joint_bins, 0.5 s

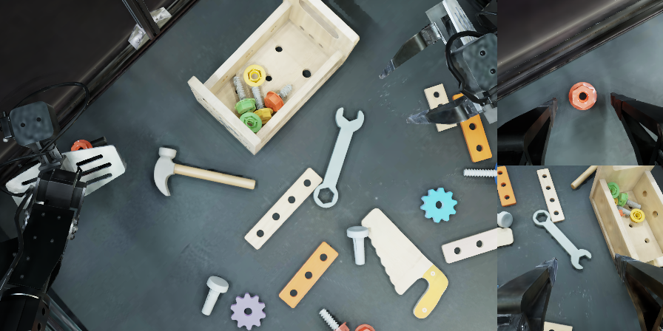R joints -17 -30 60 -8 10 1, 95 -162 149, 24 72 -66, 97 -22 11, 59. L joints 52 16 29 25 19 -36, 367 211 23, 45 -19 -87, -41 -91 -1, 58. Camera 143 62 763, 4 -3 -100, -70 -72 0

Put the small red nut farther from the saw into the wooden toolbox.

128 128 128 128 128 128 255 128 129 128 129 127 127 255
